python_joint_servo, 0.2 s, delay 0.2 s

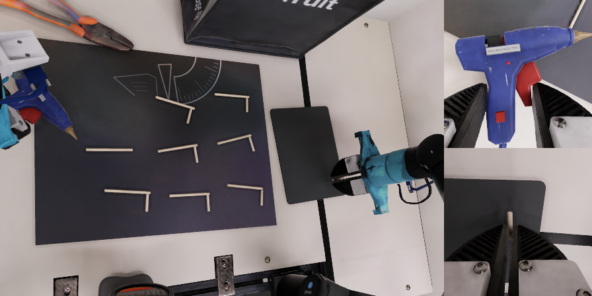R joints -32 89 -51 1 57 51, 218 -417 43, -1 1 -100, -99 -13 0, 3. L joints 1 105 -72 -25 66 76, 339 211 61, -1 -39 -92, -89 -42 19, 45. Camera 153 195 720, 17 -44 -88, -9 -90 43
right.servo_j([-0.567, 1.561, -0.897, 0.016, 0.994, 0.898])
right.gripper.move(0.003)
left.servo_j([0.023, 1.835, -1.255, -0.443, 1.144, 1.333])
left.gripper.move(0.045)

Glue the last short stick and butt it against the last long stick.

right.servo_j([-0.340, 1.450, -0.785, 0.005, 0.955, 0.933])
right.gripper.move(0.000)
left.gripper.move(0.000)
